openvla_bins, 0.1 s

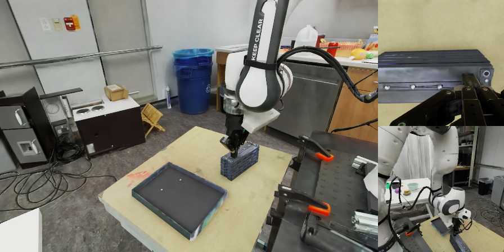R 159 99 692, 4 89 46, -77 32 -54, 4. Camera 398, -4 -88 -47

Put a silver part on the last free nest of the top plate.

128 126 128 128 128 128 45
